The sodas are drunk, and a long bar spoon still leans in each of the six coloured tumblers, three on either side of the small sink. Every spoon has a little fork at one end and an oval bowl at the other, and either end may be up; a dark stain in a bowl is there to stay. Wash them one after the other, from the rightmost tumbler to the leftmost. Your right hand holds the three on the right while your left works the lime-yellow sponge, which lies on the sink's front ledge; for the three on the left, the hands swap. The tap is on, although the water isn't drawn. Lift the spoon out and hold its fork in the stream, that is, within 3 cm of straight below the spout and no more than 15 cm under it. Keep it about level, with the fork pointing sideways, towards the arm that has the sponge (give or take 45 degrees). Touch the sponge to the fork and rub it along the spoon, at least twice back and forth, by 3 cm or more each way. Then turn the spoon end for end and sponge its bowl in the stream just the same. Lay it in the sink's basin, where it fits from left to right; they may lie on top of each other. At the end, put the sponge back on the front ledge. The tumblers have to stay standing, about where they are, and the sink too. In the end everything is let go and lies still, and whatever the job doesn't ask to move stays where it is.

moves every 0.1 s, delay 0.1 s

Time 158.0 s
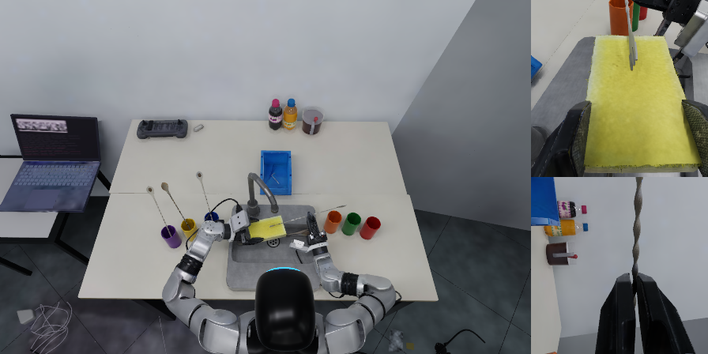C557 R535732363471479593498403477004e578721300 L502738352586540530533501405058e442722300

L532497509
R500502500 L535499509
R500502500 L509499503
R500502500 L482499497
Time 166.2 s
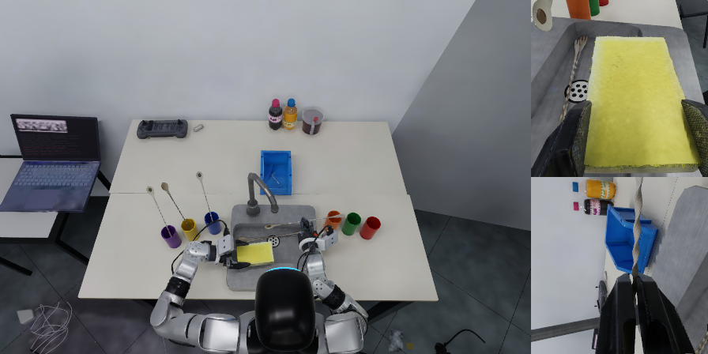C557 R529736359494533594516593468004e560742290 L494747330591538517519498402058e436725282

R465539499477499502497 L521517469502510500490
R465540498477499501497 L521519475501508500490
R466542495477500500497 L513519485500504501490
R465544492476500499497 L506520491
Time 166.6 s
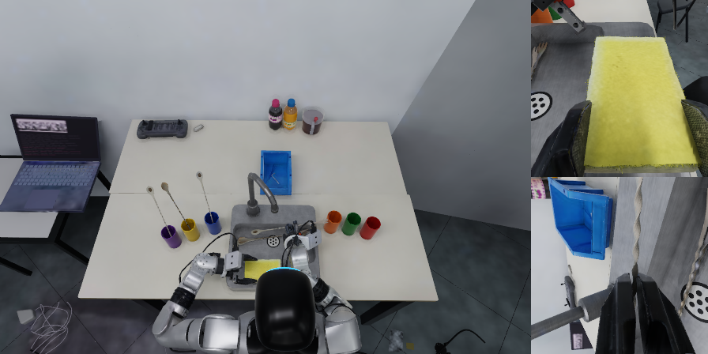C557 R517750359493559581514581443004e550742295 L501752321593537508508502400058e437729278

R470538492479500498497 L501518496
R474533493482499498497 L499518497
R483520495489499499497 L498513496
R488511496493499500496e486499499 L498508496
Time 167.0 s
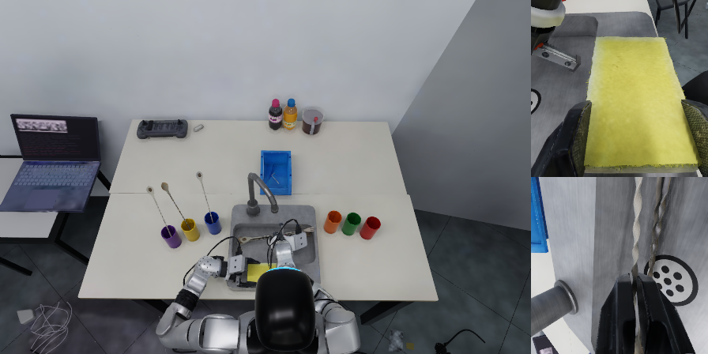C557 R508762358495576565516565426004e541741297 L501756321592538509508503400058e438731278

R493503499498500501515e491500497 L499505496497500500526
R495498501501500500515 L499504496497500500526
R498496502502500500510 L499504496498500500518
R496496501 L499503496
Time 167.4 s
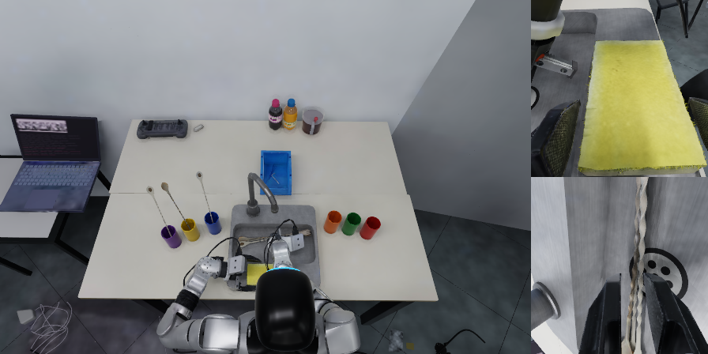C557 R508764357495578563515563424017e539741297 L501757321592538508508502400082e439731278

R495496501 L499503497
R495496501 L500502498
R497496501
R498497500
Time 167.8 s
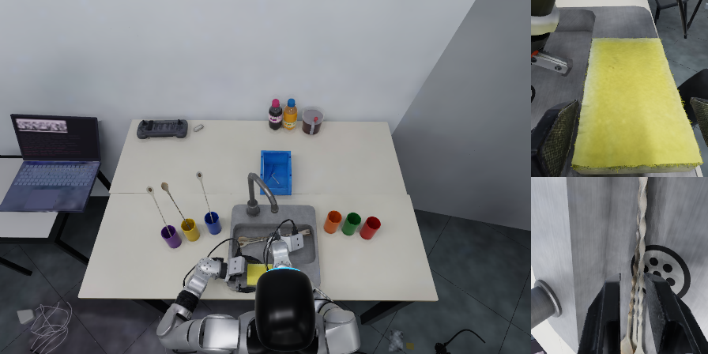C557 R507763357495577563515563424017e539741297 L501758320592538508508501400082e439731277

R498497500
R498498500
hold
R499495500501499500500 L498494500
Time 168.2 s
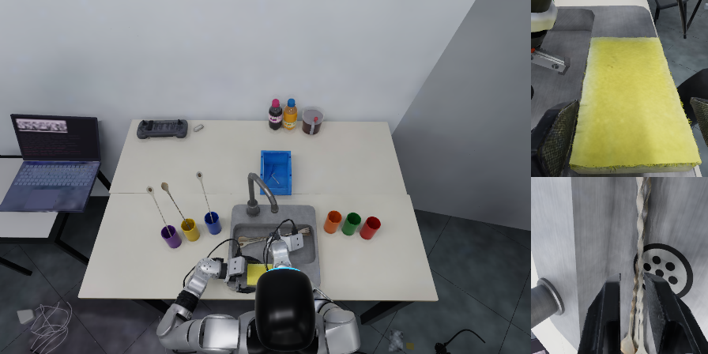C557 R507763357494577564515564424017e539741297 L501758320592538508508501400082e438731277

R499490500503499501500 L495489500
R500481501508497500500 L490478502499498499500
R502474502512494499500 L487471505499496499500
R503477502517482493500 L484475518499481496500
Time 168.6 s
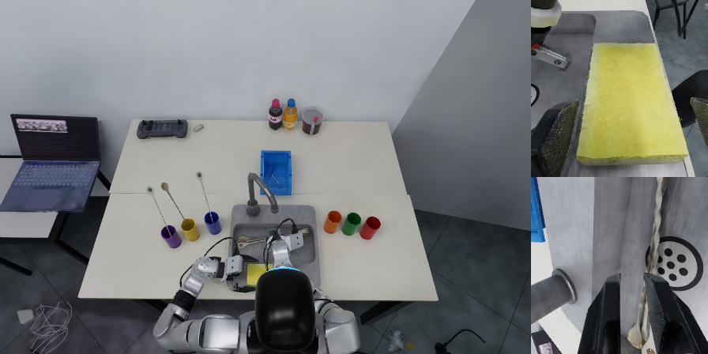C557 R506757358492571570517570431017e542741297 L498752320592539509510500400082e436729275

R503483503521471488500 L482483531498467494500
R499487500524462484540 L476487546498451493460
R495487497526457483540 L470487555500443493460
R495488492527457483540e547489493 L465486556501441494464
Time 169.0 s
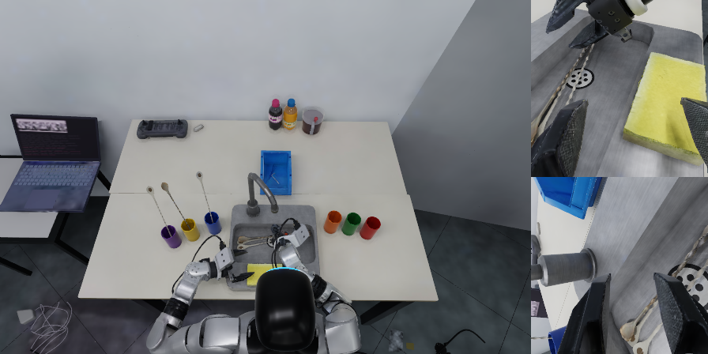C557 R509751359473551582553579469051e556739296 L490748336578533554558494419049e436728270

R497490489526458484533e542485492 L462485554501442496483
R500490485526459485520 L459485549498446500493
R507488485528461485507 L458486545496449502500
R506490476526461486500 L455486540493453505500
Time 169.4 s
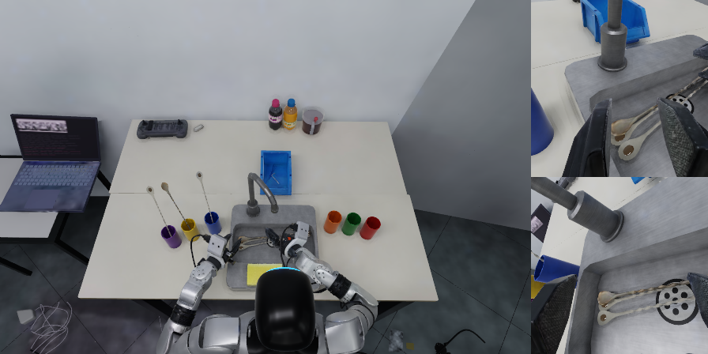C557 R509748354440533573570566527082e572733294 L474742358526531592597492475032e441734273

R506492471525461486500 L453488535490456506500
R508493465524461486500 L454490529488462506500e524503556
R510494462524460486500 L455494525486465505500e526495555
R511495457525459486500 L467498516488476504500
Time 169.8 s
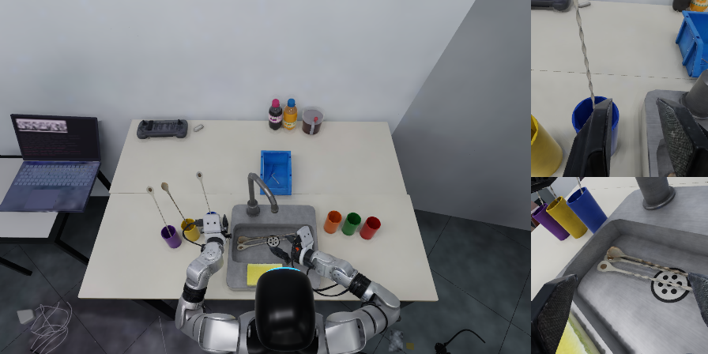C557 R512747341415528545553539575082e582723292 L457736371479540589597497525032e448736289

R512497453525459486500 L478501508491486503500
R512496455524461489500e511486488 L490503502495494501500
R512498456522463491500e509489488 L497500502
R510496472517475494500 L501499501
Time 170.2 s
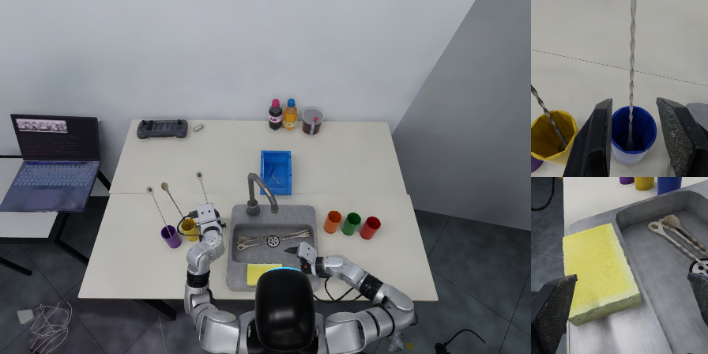C557 R515748323406534506510511599082e586717289 L451737373467546582593502537032e452735296

R508495487512486497500 L502497502
R505496497506495499500 L502497502
R505497502 L502497502
R505497505 L502498501
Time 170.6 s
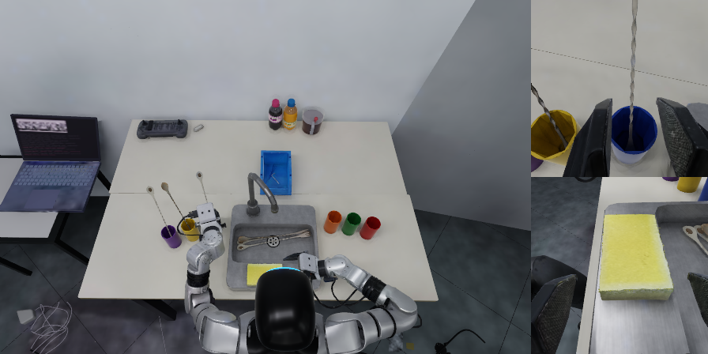C557 R516747319407536496496500600082e587716288 L451737373467546582593501537032e452735297

R505497505
R505498506
R504498506500503500500
R503498506
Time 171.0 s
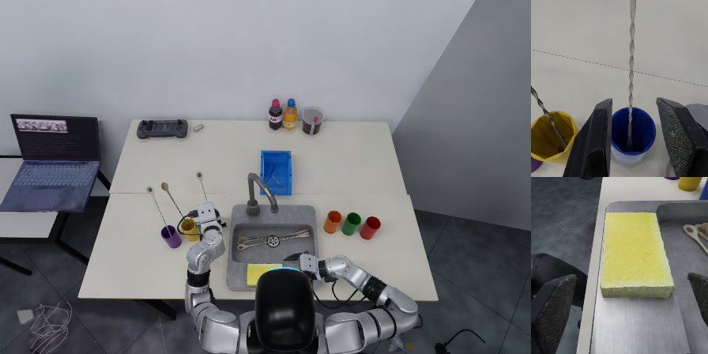C557 R517747319407537496496500600082e587715288 L451736373467546582593502537032e452735297

R502498504
R502499502
hold
hold
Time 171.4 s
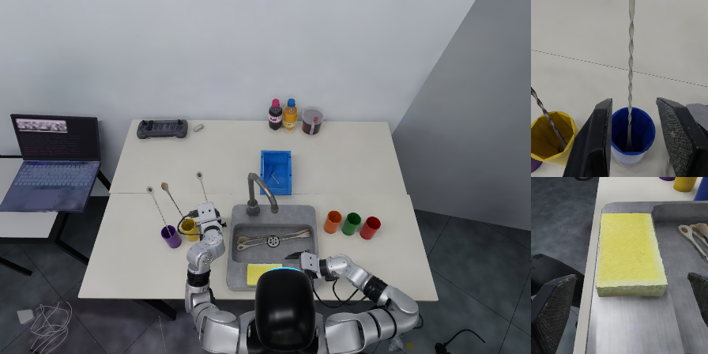C557 R517746320407536497497500600082e588715287 L451736373467546582593502537032e452735297

hold
hold
R497502501 L498503506501502500500
R493505501 L495506512501503500500
R484512501 L491510520
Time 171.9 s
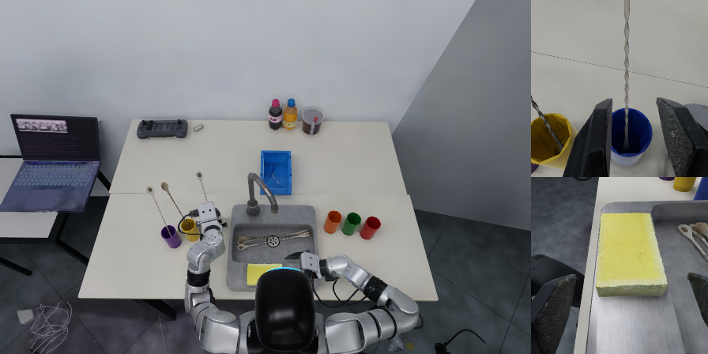C557 R517747321407536498498501600082e587717288 L452737375470545584594501534032e451734297

R477518499 L489514524500501501500
R473522499 L491511521
R474524499 L491508516
R480520499 L493504510
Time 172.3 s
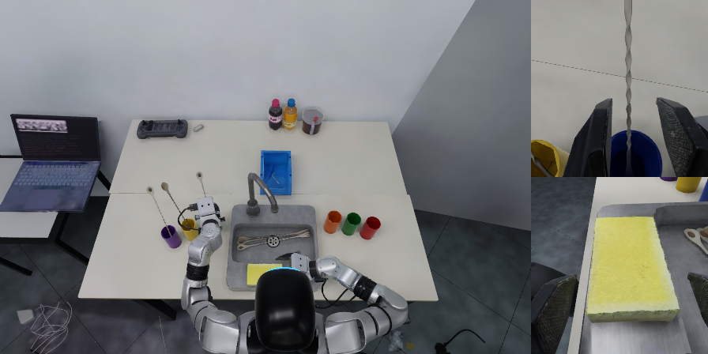C557 R508752321406535498498501600082e583722291 L450742382471546584595501532032e450732299

R486515498 L493501506
R492508498501498499460 L495499503500499501468
R495504498501498500460 L496497502501499501468
R497501498501498500467 L496497501501499501483
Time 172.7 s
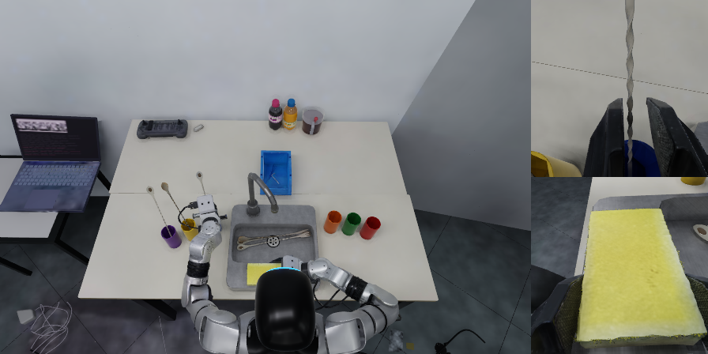C557 R505756321407536498499501600058e580726292 L450742384471546584595501532004e450732299

R497500498502498500478 L496497501
R497500498501498500478 L496498500
R497500498501498500478 L496498500
R498499498 L497493501502499500496
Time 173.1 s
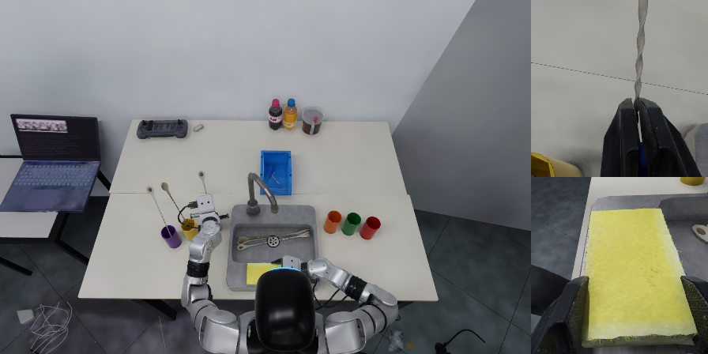C557 R504756321407536498498501600058e579726293 L449742384470546584595502532004e450731300

R499499498 L498489501503499501496
R499492498 L499469502507499502496
R499485499 L499450504510500502496
R500480501 L500436503510501502496
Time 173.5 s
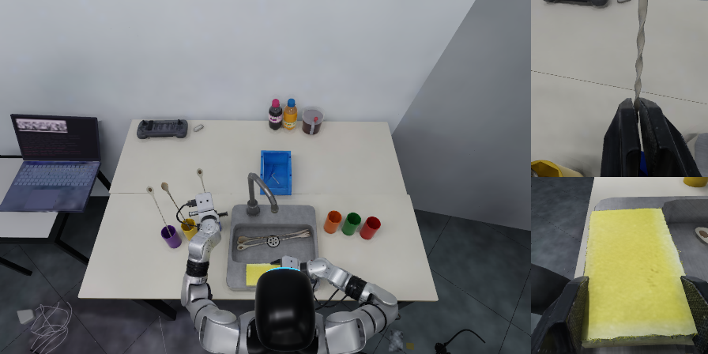C557 R504755320407537496496500600058e580725293 L448732385468539587594502534004e450728302

R500477502 L500433501507501501496
R504482508500503501490 L501446499503500500496
R507488514500503501490 L500461498
R512492524500505501490 L502482494503497498496
